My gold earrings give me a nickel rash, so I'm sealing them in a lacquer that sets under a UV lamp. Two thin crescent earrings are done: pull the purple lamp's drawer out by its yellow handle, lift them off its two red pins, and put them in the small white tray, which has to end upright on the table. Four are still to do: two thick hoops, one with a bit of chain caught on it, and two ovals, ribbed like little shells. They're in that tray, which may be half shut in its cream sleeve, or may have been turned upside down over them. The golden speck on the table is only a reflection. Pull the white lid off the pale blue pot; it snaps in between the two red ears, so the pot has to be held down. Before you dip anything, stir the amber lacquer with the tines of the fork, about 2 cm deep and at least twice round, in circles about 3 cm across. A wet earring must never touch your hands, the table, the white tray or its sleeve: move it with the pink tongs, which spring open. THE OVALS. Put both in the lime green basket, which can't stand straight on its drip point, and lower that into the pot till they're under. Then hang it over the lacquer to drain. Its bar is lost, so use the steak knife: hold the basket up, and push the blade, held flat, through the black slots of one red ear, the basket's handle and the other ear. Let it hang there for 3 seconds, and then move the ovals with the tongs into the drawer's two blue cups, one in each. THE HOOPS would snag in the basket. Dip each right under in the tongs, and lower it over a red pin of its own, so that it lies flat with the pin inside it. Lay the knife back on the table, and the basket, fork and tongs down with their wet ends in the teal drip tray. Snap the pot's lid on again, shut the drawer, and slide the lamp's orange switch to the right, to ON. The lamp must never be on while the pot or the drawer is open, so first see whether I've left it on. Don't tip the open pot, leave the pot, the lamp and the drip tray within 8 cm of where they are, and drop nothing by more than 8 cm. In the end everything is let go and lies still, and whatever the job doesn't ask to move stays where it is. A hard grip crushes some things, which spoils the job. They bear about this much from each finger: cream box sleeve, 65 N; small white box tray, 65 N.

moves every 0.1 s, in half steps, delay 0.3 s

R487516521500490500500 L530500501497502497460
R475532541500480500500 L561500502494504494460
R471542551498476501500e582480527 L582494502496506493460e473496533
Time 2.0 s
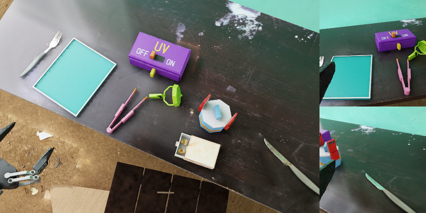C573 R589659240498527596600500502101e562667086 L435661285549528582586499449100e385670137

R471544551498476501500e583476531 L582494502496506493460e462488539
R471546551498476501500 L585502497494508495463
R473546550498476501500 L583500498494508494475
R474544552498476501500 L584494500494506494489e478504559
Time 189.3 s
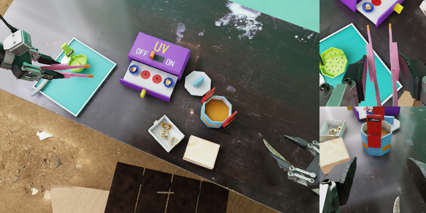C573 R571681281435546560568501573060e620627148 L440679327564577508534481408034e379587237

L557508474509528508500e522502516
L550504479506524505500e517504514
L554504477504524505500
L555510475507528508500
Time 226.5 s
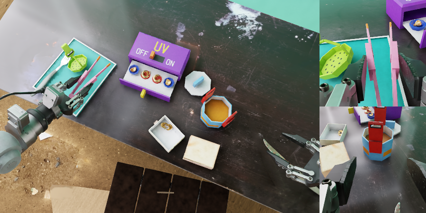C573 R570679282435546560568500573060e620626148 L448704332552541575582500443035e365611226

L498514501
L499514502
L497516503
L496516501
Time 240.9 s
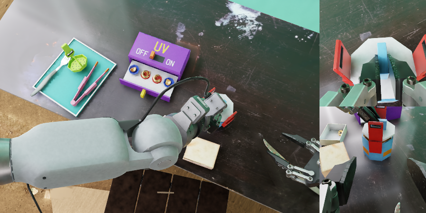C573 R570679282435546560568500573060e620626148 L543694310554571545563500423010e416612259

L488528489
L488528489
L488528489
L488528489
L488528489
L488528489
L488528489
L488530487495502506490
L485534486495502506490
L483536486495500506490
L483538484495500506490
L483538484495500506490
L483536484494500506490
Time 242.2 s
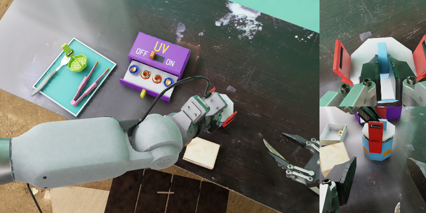C573 R570679282435546560568500573060e620626148 L543694310554571545563500422010e416612259

L483536484494500506490
L483536484494502506490
L483536484494502506490
L483536484494500506490
L483536484495500506490
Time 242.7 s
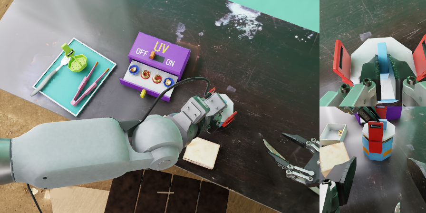C573 R570679282435546560568500573060e620626148 L543694310555571545563500423010e416612259

L483536484495500506490
L483536484494500506490
L483536484494502508490
L483536484494502508490
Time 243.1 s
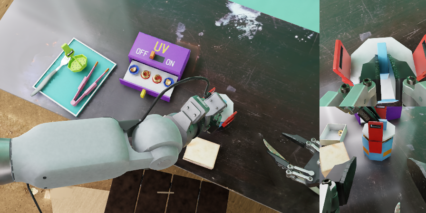C573 R570679282435546560568500573060e620626148 L543694310555571545563500423010e416612259

L483536484495500506490
L483536484495500506490
L500500500500500500490
hold
L498504499
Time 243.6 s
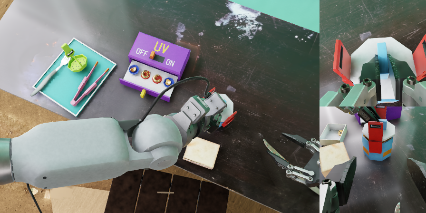C573 R570679282435546560568500573060e620626148 L543694310555571545563500423010e416612259

L497506497
L497506497
L498504499
L498504499
L498504499
L499504498
L499504498
L497508497
L494512494
L491516492497500503490
L489520491
L488524489495500506490
L488528487495500506490
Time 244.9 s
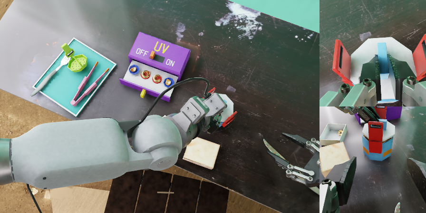C573 R570679282435546560568500573060e620626148 L543694310555571545563500423010e416612259

L485530486495500506490
L485530486495502506490
L486526488495502506490
L485530486495502506490
L485528486495500506490
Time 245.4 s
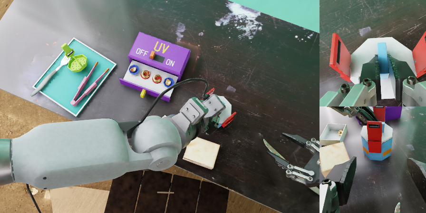C573 R570679282435546560568500573060e620626148 L542696309554572544564500423010e416612259

L485528486495500506490
L485528486495500506490
L485528486495500506490
L485528486495500506490
L485528486495500506490
L485528486495500506490
L485528486495502506490
L485528486495502506490
L485528486495500506490
L486528488495500506490
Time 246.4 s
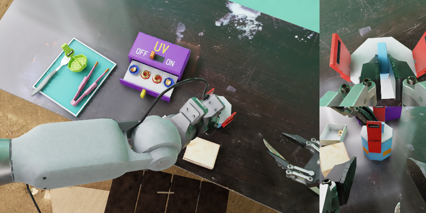C573 R570679282435546560568500573060e620626148 L542696309554572544563500423010e416612259

L486528488495500506490
L486528488495500506490
L488526489497500505490
L491524490
L493522492499502502490
L494520494
L493520492
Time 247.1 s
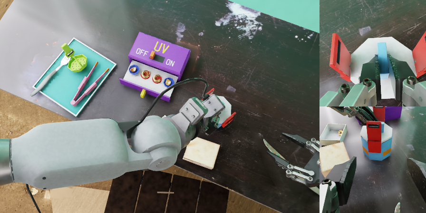C573 R570679282435546560568500573060e620626148 L542696309554572544563500423010e416612259

L491520492
L491520492
L491520492
L491520492
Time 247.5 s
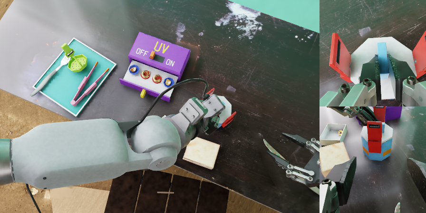C573 R570679282435546560568500573060e620627149 L542696309554572544563500422010e416612259

L491520492
L491520492
L493520492
L491520492
L491520492
L491520492
L491520490
L491520492
R480500523499502498460 L494514494499500502516
R462500547499506496460 L496508495499500502516
R444496555499504498460 L499500498498502501514
R443496553498504499475 L505488503499502498505
R448498556498506499487 L504488505
R448496556498504499500 L502490506
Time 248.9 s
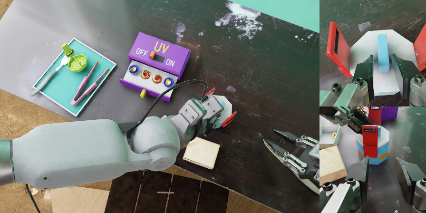C573 R567680288437548562570500571026e619628152 L541698308553573543563500422022e416612259

R447496554498504499500 L494474500
R453498558499506496500e478528551 L484458490
R452500556498506499500e476528551 L481452485
R452496556498508501500 L473454487502496499500
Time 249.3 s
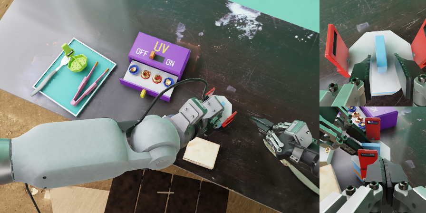C573 R556680298440550563573501568005e617632162 L541697308554573542562499422024e415612258

R454500556498508499500 L463458495502494499500
R452494556498506499500 L459460496500494500500
R453496558498506499500 L450468507500488500500
R455498560497508497500 L442474516502484499500
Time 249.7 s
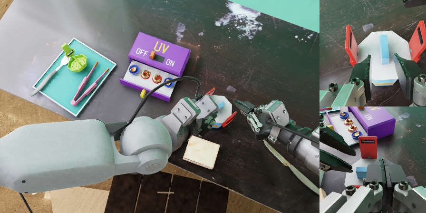C573 R547680309445552565576501565004e612636173 L536690306553573544564500423024e409608257

R454500556497506497500 L439480519500484500500
R452500554498506499500 L439490519500484500500
R455506558498508499500 L438496523500482500500
R454508556498508499500e462490560 L437504519500482500500
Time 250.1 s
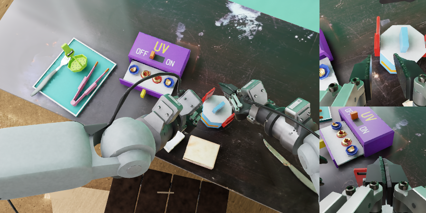C573 R538680321449554566579501561004e606638184 L524685308548573548571500429024e401606254

R456512555497506497500e461484558 L439516519500482500500
R459518556496506495500 L440530516500482500500
R458520555497508497500 L441536514498482501500
R459528552497508497500 L445540512498482501500
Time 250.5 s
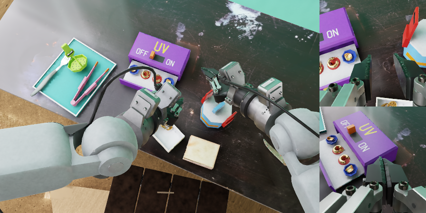C573 R528681332452556568582501557004e598639195 L512684313542573554579500439024e394606251

R463536549495508497500 L448544516498482501500
R466536546495508497500e451490544 L452546513498484501500e486534490
R482524531e471482530 L467530510500490500500e489528491
R489518526 L475522508500490500500
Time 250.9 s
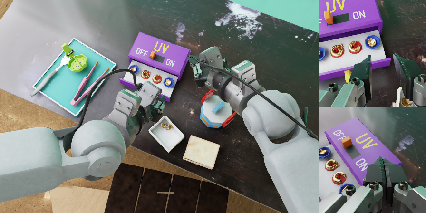C573 R519685342457558569585500553004e588639205 L500690317535574558586499450024e390608249

R489520526499504498500 L478518509500490500500
R482520522 L476520509500492500500
R484516517499502498500 L480518508500494500500
R492516515e484484515 L481516508501494502500
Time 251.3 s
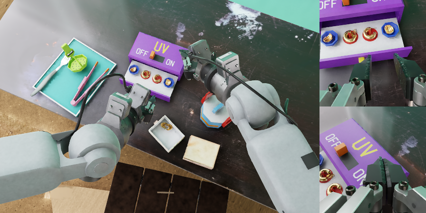C573 R515690349460560569587500550004e581637212 L494697318529574560590500456024e388613247

R491512513499504498500e486482515 L487512504
R493510512 L489510503500496500500
R491508511 L489510505
R493508511 L487510506500496500500
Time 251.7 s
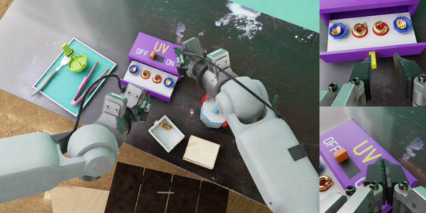C573 R511693352461560570587500549004e576637215 L490700320527574561592500460024e388614247

R495508510 L487510504
R495504506 L492506502
R497502503e497488505 L496504501
Re499488504 L501500502e499510498
